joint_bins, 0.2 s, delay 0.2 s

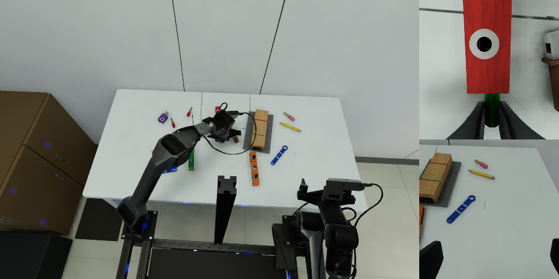R joints -4 -1 -27 -4 65 -2, 108 -328 235, 81 -12 -57, -8 -99 10, 100. L joints -41 135 -108 8 61 -52, 380 -3 30, 12 1 -99, 9 -100 0, 12. Camera -179 21 1016, 49 3 -87, 4 -100 -1

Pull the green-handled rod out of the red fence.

128 128 128 128 128 128 255 124 123 138 129 124 122 0
